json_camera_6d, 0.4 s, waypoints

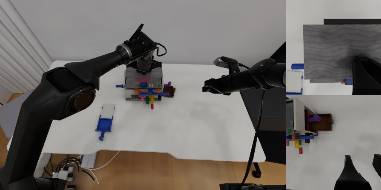R 280 -23 587, -25 16 96, 96 14 23, 39. L 5 -112 654, 0 21 98, 100 0 0, 12. Camera 684, 0 -54 -84
{"right": {"position": [0.280, -0.023, 0.587], "rotation": [0.101, -0.977, 0.188, 0.963, 0.143, 0.226], "gripper": 0.039}, "left": {"position": [0.005, -0.112, 0.654], "rotation": [0.004, -0.977, 0.213, 1.000, 0.004, -0.001], "gripper": 0.012}}

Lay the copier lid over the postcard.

{"right": {"position": [0.280, -0.023, 0.587], "rotation": [0.101, -0.977, 0.188, 0.963, 0.144, 0.226], "gripper": 0.038}, "left": {"position": [0.003, -0.104, 0.662], "rotation": [0.006, -0.975, 0.222, 1.000, 0.007, 0.004], "gripper": 0.000}}
